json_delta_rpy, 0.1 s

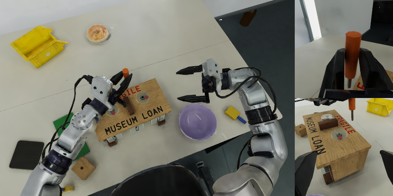R 308 -179 183, 35 91 -24, 93 -36 -1, 82. L 378 -34 213, 54 -84 5, -84 -55 -6, 16. Camera 82 8 688, 40 -14 -91, -34 -94 0

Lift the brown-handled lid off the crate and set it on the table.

{"left": {"position": {"x": -7.3, "y": 9.0, "z": 1.2}, "rotation": {"roll": 0.4, "pitch": 0.7, "yaw": -5.4}, "grip": 0.00}}
